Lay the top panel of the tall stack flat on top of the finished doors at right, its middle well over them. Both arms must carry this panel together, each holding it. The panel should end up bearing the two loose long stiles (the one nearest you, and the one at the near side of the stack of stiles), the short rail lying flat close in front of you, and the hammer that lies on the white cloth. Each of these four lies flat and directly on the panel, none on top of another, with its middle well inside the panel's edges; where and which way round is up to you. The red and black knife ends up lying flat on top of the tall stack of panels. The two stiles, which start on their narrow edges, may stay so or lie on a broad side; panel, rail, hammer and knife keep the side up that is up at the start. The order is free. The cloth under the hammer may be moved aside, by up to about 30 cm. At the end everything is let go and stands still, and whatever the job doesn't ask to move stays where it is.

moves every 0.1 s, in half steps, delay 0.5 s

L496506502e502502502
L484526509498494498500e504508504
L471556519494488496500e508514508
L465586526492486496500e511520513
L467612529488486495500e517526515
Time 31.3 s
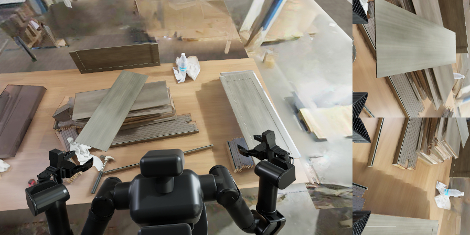C557 R588745368463559571588500547106e585753267 L373744353528558576594501465105e387745244

L473636527484486495500e519530517
L485652525480486499500e521532519
L501662518478490501500e525532519
L519658513478494501500e527530517
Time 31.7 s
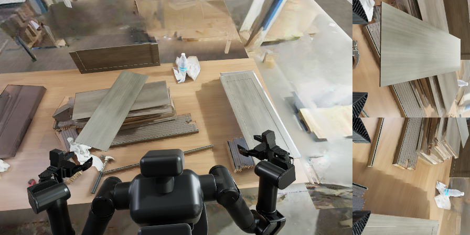C557 R588745368463559571588500547106e585753267 L368751356523560577596500471105e388747245

L530646507480498503500e525526515
L536624506482502503500e521522513
L534594501486502503500e518516511
L524556501492502502500e512510507
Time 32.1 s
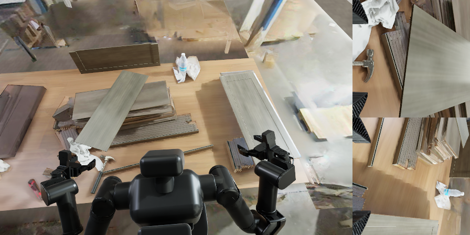C557 R588745368463559571588500547106e585753267 L361779360514569571598499482105e391752249

L514524501e506504502
L504506500
hold
hold
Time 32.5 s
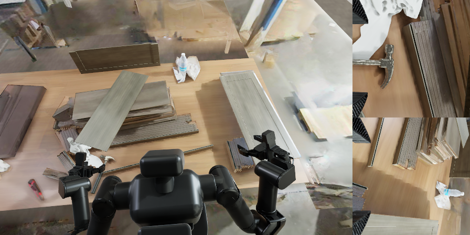C557 R588745368463559571588500547106e585753267 L366807362510579560599500484105e396757252

hold
L502506502500500500460
L502512504500500500460
L502522508500502500460
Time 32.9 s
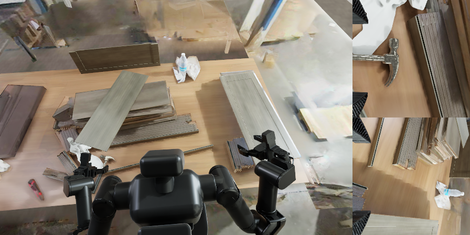C557 R588745368463559571588500547106e585753267 L368810361510580559599500483105e397758252

L502526510500502500460
L502520506500502500462
L502518506500502500472
L500524508500502500484
L500518506500502500495
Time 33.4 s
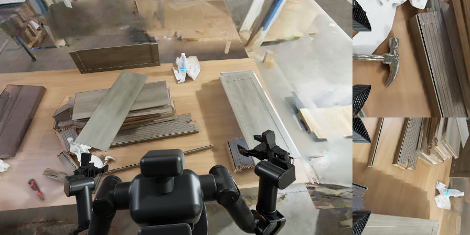C557 R588745368463559571588500547106e585753267 L368812362510580560599500483071e397758253

L502518506
L502524510
L502520506
L502518506500502500500
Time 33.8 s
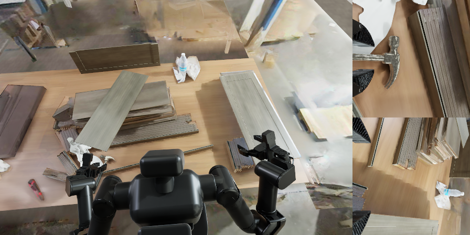C557 R588745368463559571588500547106e585753267 L368817364511580559598500481035e397759254

L500518508
L502516506
L500510504
L500504502500502500466
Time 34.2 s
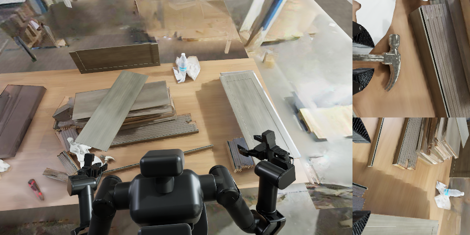C557 R588745368463559571588500547106e585753267 L368821365512580559598500481034e397760255

L500502500498502500466
L500502500498500500476
L500502500500500500479
L500500500500500500479
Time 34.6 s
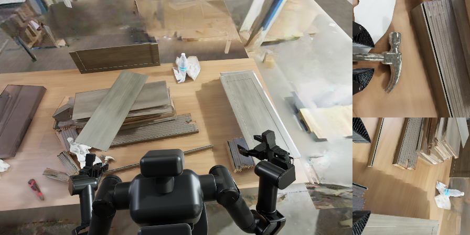C557 R588745368463559571588500547106e585753267 L369823366512580559598500480034e397760256

L500500500500500500479
L500494498
L500488496
L498476492
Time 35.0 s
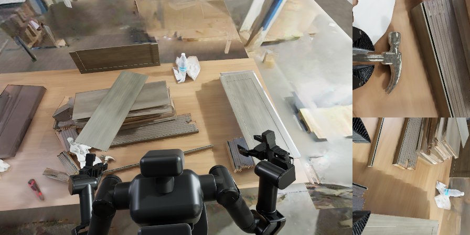C557 R588745368463559571588500547106e585753267 L368823366512580559598500480022e397760256

L496464492
L494444490
L495430484
L483416483
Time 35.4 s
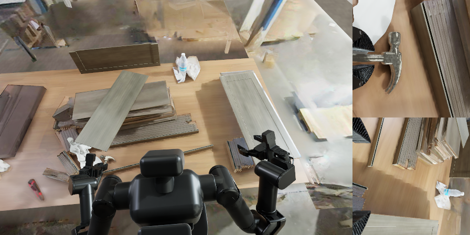C557 R588745368463559571588500547106e585753267 L369823366512580559598500480022e397760256

L473412485
L452404488
L442400489
L432398491502498504490
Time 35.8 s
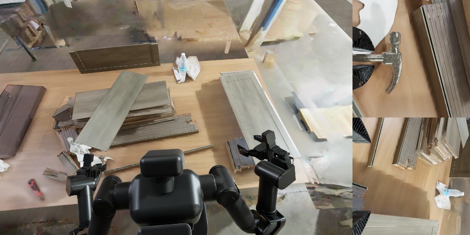C557 R588745368463559571588500547106e585753267 L369815362513580558598499480022e396758253

L432400491
L432400491502498504490
L432400489
L432400489502496502490
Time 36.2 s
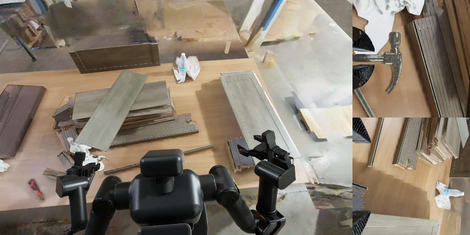C557 R588745368463559571588500547106e585753267 L361798358513580558598498480022e390753252

L430400489
L432402489
L432402489
L433402487
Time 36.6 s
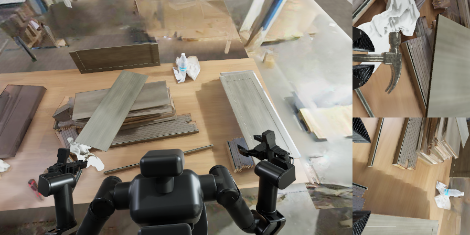C557 R588745368463559571588500547106e585753267 L351782356513580558598499481022e381747253

L433400487502496504490
L444418490
L458438494
L478468497
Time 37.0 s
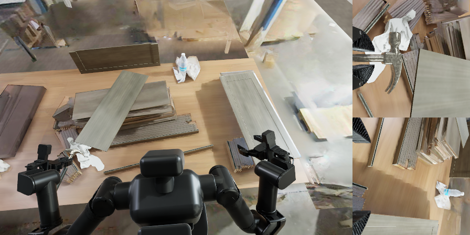C557 R588745368463559571588500547106e585753267 L338763353512580559598499482022e372737255

L490484500e494482496
L500494502e498488494
L498494502
L498494502
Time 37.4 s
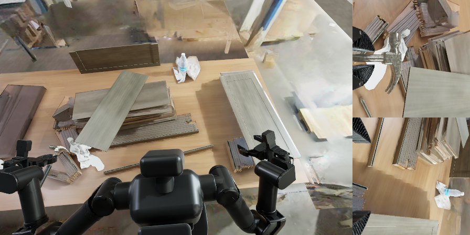C557 R588745368463559571588500547106e585753267 L327746351510580559599499484022e365727258

L500494502
L500494502
L500494502
L502494508500502500490e496496504
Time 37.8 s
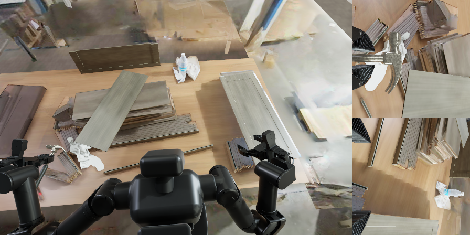C557 R588745368463559571588500547106e585753267 L326744350510580559599500484022e364724258

L511496527500508500490e489488514
L522500549498516500490e481478527
L535504572496524500490e474470539
L548508590496530500490e468460553
L564510601496534500490e467452563
L575512607496534498490e469444573
L585514612494534496490e472436585
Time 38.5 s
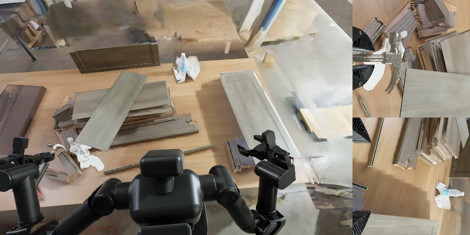C557 R588745368463559571588500547106e585753267 L327744354512580559598499480022e362723260

L591516612494532496490e478430593
L595516610496530498490e488428598
L596516604496524498490e498428600
L594518600496518496490e508428602
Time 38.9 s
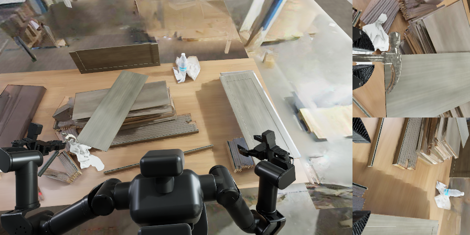C557 R588745368463559571588500547106e585753267 L340746375527581552590498457022e356713273

L588514598498512496490e517430603
L572506595500506500490e526428597
L562502593e534434592
L552500588502498504490e540442586
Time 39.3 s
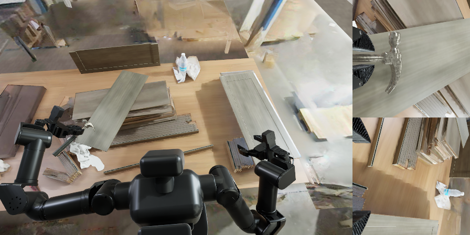C557 R588745368463559571588500547106e585753267 L357749395538581544581494441022e353701289

L540498584504494506490e543450574
L531494579508492506490e543456564
L523490571508492506490e540462552
L514488557506492506490e534470542
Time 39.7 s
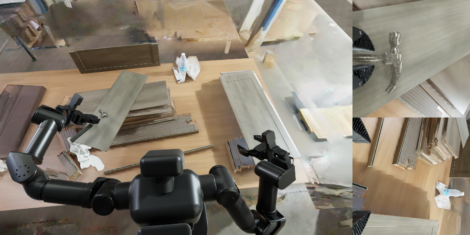C557 R588745368463559571588500547106e585753267 L375751415543581540576491435022e356687308

L508486546506492504490e527480529
L503492528506496502490e515488517
L499494514e506494506
L498492506
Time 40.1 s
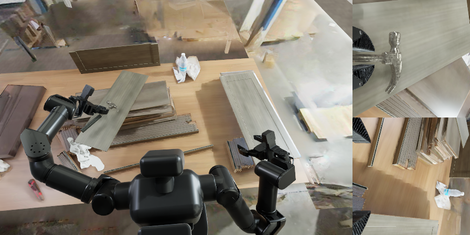C557 R588745368463559571588500547106e585753267 L385751433538581545579496439022e365677323

L500490506
L500490506
L500490506
L500490506
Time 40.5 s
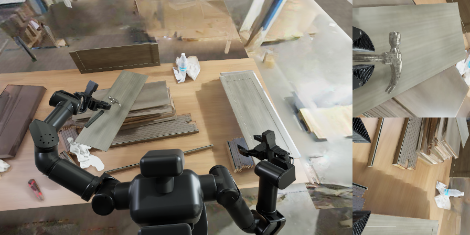C557 R588745368463559571588500547106e585753267 L386751438535580548581500441022e369674328

L500490506
L500492504
L500496502
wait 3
L500506500
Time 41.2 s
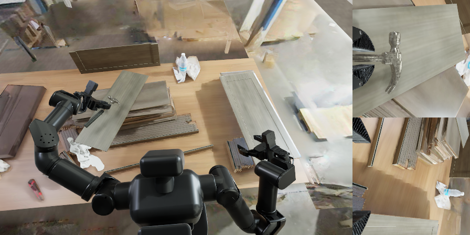C557 R588745368463559571588500547106e585753267 L386750439535580549581500441022e369674328

L500512500
L500524498
L500532498
L500526496
L500526496
L500530498
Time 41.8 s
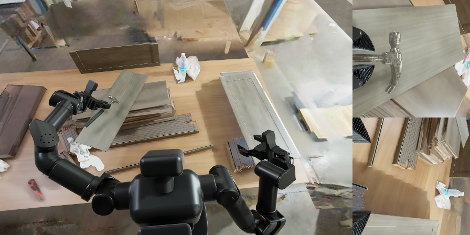C557 R588745368463559571588500547106e585753267 L386750439535580549581500441022e369674328

L502524496
L500520496
L500518498
L500518498
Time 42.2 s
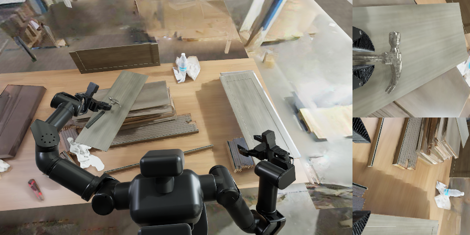C557 R588745368463559571588500547106e585753267 L386754440535579550581501441022e369675329

L500512498
L498506498498500500523
L500504498498500500523
L500504500500500500520
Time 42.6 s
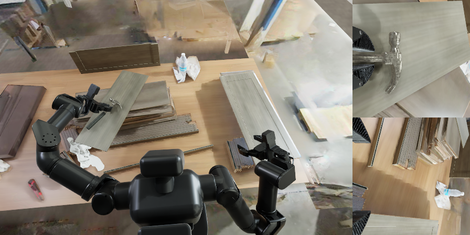C557 R588745368463559571588500547106e585753267 L386758439536579549581500441022e369677329

L500510496498500500509
L498512494
L498512492
L498512492
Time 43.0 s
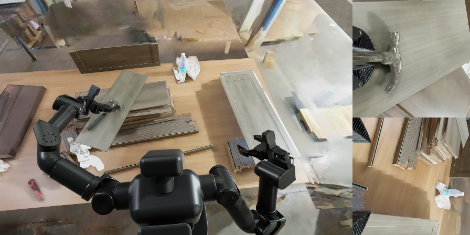C557 R588745368463559571588500547106e585753267 L386758440536579549581500441035e369677330

L498514492
L497502488
L495490486
L489472481
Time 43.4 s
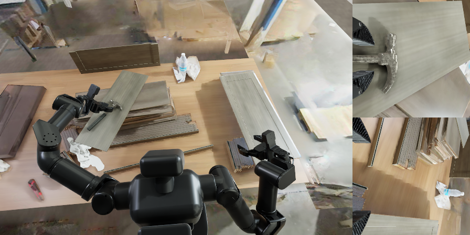C557 R588745368463559571588500547106e585753267 L386758440536579550581500441044e369677329

L487464477
L472454465
L460452452
L445450442498498502495
L441448435498498502495
L437446431498498500493
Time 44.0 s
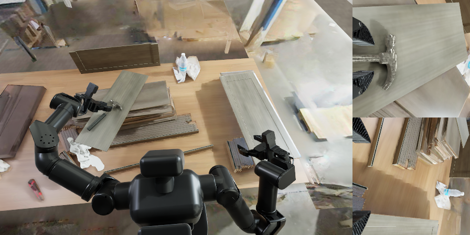C557 R588745368463559571588500547106e585753267 L385751438536579550581500441044e367675326

L437444431498500500495
L437444433500500500494
L439444435
L437446433498498500494
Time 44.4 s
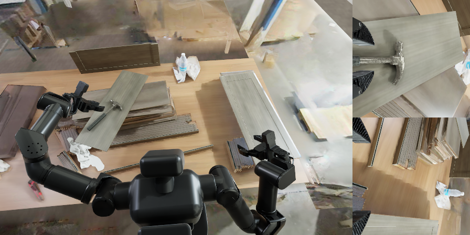C557 R588745368463559571588500547106e585753267 L375739428535580549581501441041e363672316

L439444435
L450456450
L460470462
L479492477
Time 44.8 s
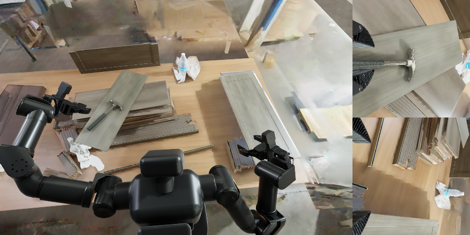C557 R588745368463559571588500547106e585753267 L364728416536580549581501441035e359673305

L490504492
L498510496
L500512496
L500512496
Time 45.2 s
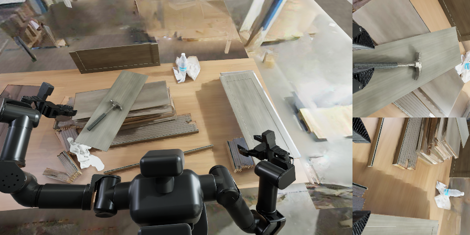C557 R588745368463559571588500547106e585753267 L352716404535580549581501441030e357674296

L500512496
L500512496
L500512496
L498508498
L500504500
L500504500
hold
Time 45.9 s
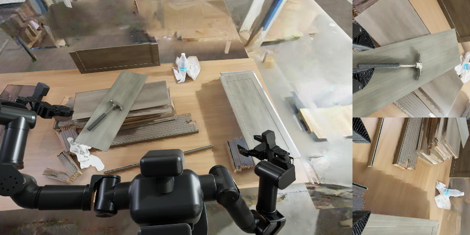C557 R588745368463559571588500547106e585753267 L351716403535579549581501441030e357675295

hold
hold
Le500500500
L502504498e500500498
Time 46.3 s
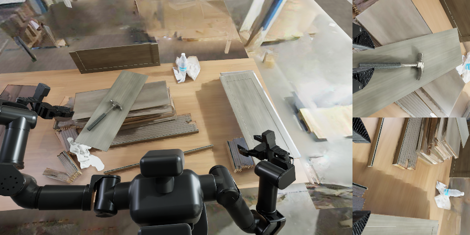C557 R588745368463559571588500547106e585753267 L351717403535580549581500441030e357675295

L504506494e500496496
L508510492498502500500e502492494
L510512490496504502500e502490494
L511516486e504488492
L511518482496504500500e505486486
L509522476e505486484
L509524472494502500500e505484480
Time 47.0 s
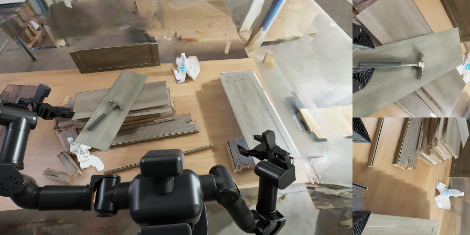C557 R588745368463559571588500547106e585753267 L352718402535580548581500441030e357674294

L507528468494500498500e505484478
L506530464494498498500e507484472
L504534456494496496500e507484468
L504534452496496494500e508484462
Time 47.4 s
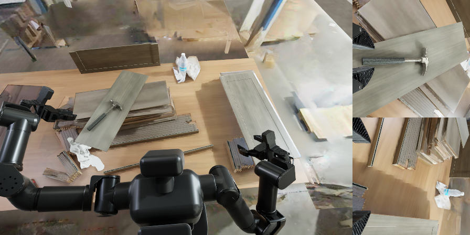C557 R588745368463559571588500547106e585753267 L354722399536581546579498439030e357672292

L500536448496492490500e508486458
L498538444497488488500e508490456
L497538440497486486500e510492450
L499538436499484484500e510496446
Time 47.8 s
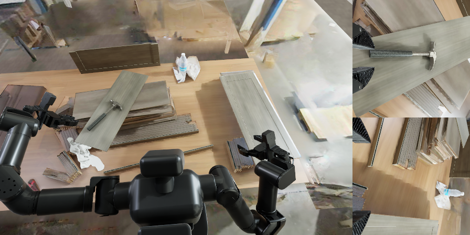C557 R588745368463559571588500547106e585753267 L356728392538582543580494440030e359669286

L501538436499480480500e513500442
L503538434501478478500e513504438
L505538436503476476500e515510437
L509538438505472472500e517516433
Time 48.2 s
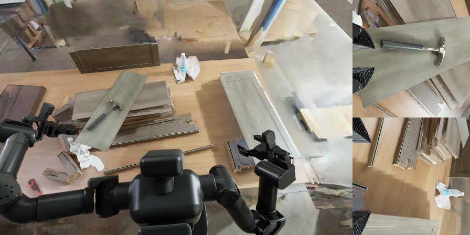C557 R588745368463559571588500547106e585753267 L356735382542580544583486446030e360667278

L515538443507470468500e517520433
L516536447509468466500e519526433
L520536451510466464500e521532433
L524532457510466462500e523538435
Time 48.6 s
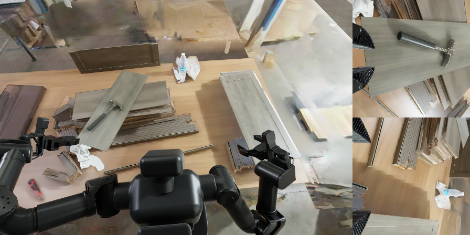C557 R588745368463559571588500547106e585753267 L357742370546572551587474459030e363667266

L528530465512466460500e525544437
L529528473514464461500e527548439
L533528477514464459500e529552441
L537526484514464457500e528554445
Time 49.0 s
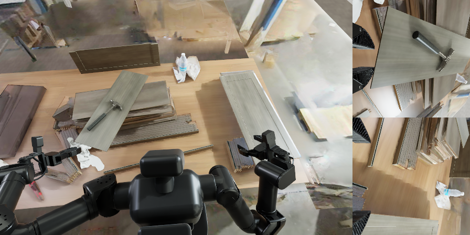C557 R588745368463559571588500547106e585753267 L359749361548560564587458475030e366671254

L538524490512466456500e530556451
L538520496512468456500e530558457
L538518500512468456500e530560461
L540518504512470458500e529558467
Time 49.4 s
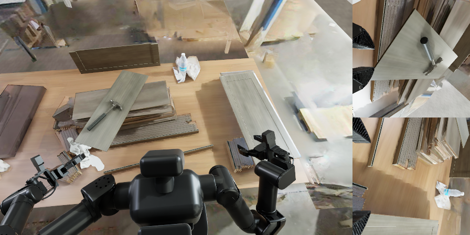C557 R588745368463559571588500547106e585753267 L364754354543541580577437491030e371679242

L540516506512474458500e529558473
L540514508510478460500e527556477
L538512512508480462500e527552481
L535508514508482464500e525548485
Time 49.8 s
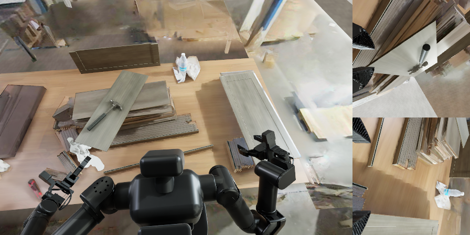C557 R588745368463559571588500547106e585753267 L372759352530520593552415502030e378692232

L534506511507484468500e523542489
L530504511505486472500e520536491
L528504511505490476500e518532493
L522502509505492482500e514526495
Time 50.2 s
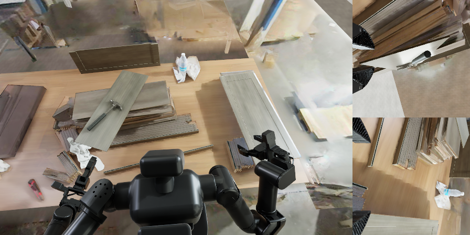C557 R588745368463559571588500547106e585753267 L379763354517508598526404503030e383702227

L516502507503494486500e510518496
L510500504500496492500e506510498
L504498502e504504498
hold
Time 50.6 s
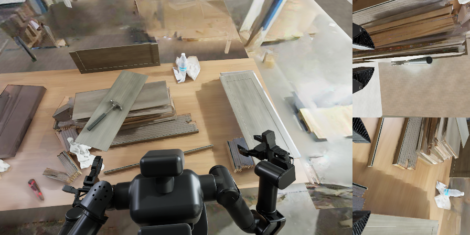C557 R588745368463559571588500547106e585753267 L384764356509502600509400501030e387709225

hold
hold
hold
R498502502e500502502
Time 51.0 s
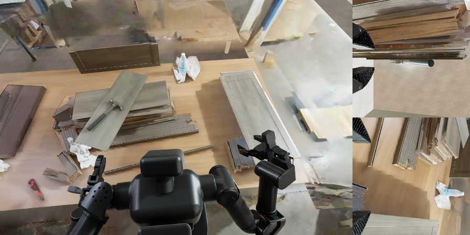C557 R588745368463559571588500547106e585753267 L387764357506500600501400500030e388712225

R489508512502496504500e498506504
R475516523504492510500e494510510
R460522534503490514500e489516516
R444526546505486518500e487520523
R428528555509482524500e481526527
R413528562511480529500e477528531
R395522569510480534500e474530537
